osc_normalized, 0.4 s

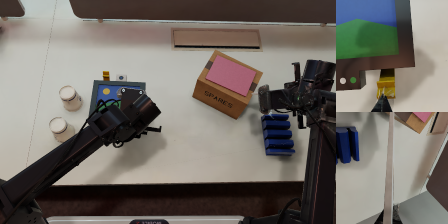R 374 -413 274, 53 -25 -81, 85 14 52, 5. L 314 49 189, 43 0 -90, -12 -99 -6, 0. Camera 8 -11 957, 41 -6 -91, -2 -100 6

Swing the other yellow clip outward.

[-0.108, -0.046, -0.051, -0.139, 0.270, -0.196, 1.00, 0.000, 0.000, 0.000, 0.000, 0.000, 0.000, 1.00]
